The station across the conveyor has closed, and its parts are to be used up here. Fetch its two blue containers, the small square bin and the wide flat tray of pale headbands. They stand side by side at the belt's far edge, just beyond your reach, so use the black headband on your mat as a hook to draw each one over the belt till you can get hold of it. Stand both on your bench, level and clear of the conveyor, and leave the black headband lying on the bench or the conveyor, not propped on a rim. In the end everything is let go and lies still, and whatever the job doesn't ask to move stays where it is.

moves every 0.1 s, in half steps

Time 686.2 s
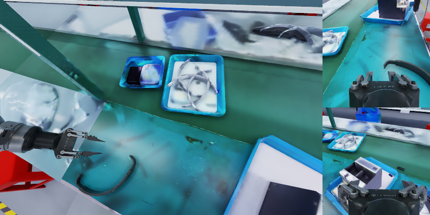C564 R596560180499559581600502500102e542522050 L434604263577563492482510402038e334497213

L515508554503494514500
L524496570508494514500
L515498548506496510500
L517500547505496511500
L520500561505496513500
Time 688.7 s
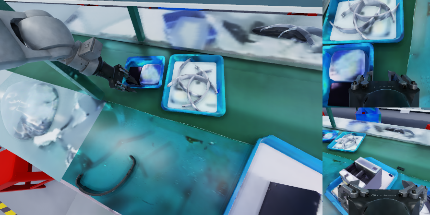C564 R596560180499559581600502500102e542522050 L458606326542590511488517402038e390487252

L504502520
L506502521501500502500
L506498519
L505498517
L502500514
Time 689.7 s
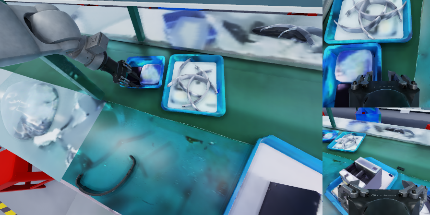C564 R596560180499559581600502500102e542522050 L460607332541591511488517402038e396491254

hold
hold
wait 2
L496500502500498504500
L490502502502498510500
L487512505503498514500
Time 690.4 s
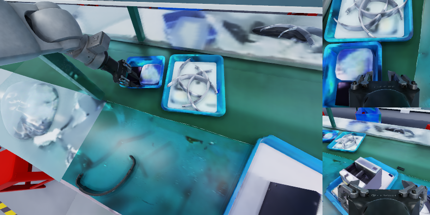C564 R596560180499559581600502500102e542522050 L459607333537592512489517402038e397491254

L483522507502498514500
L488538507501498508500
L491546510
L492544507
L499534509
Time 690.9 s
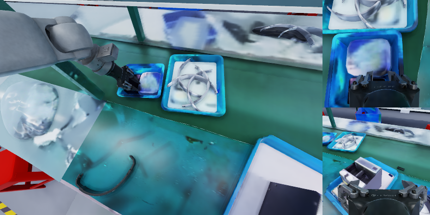C564 R596560180499559581600502500102e542522050 L457617334532594513489517402038e401496255

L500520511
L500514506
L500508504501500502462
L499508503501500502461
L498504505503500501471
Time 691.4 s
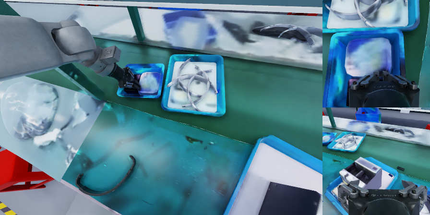C564 R596560180499559581600502500102e542522050 L458619334532594512488517402005e402498256

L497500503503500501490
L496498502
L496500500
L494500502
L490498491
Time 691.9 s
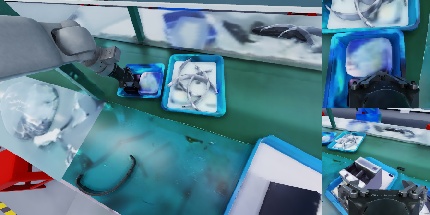C564 R596560180499559581600502500102e542522050 L457619334532594513488518402000e401497255

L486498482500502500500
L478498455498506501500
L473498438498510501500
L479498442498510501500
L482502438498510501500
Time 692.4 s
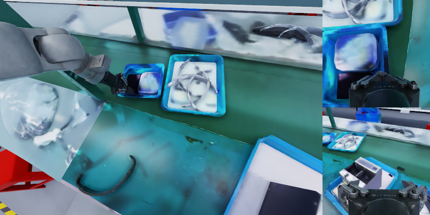C564 R596560180499559581600502500102e542522050 L451617325532594512483518403000e392490253

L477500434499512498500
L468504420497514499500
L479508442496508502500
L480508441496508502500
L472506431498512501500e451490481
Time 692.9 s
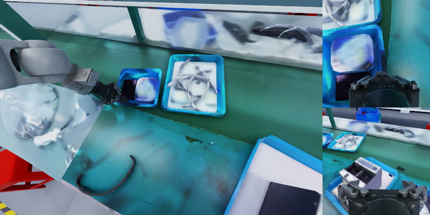C564 R596560180499559581600502500102e542522050 L445616312534594510474520405000e383484249

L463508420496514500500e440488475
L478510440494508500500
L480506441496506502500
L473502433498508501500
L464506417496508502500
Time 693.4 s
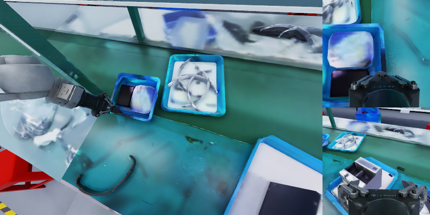C564 R596560180499559581600502500102e542522050 L439616299534594508468520407000e372481244

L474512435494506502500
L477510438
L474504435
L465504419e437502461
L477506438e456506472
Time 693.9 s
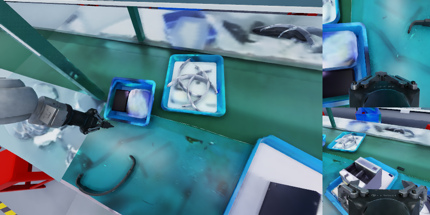C564 R596560180499559581600502500102e542522050 L431618284533594505466517408000e361479237

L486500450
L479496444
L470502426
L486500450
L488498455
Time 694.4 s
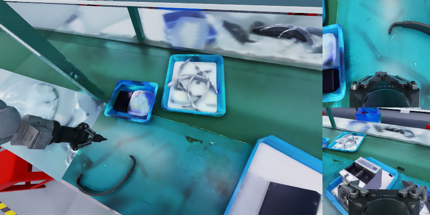C564 R596560180499559581600502500102e542522050 L426617272533594505466517408000e351480229

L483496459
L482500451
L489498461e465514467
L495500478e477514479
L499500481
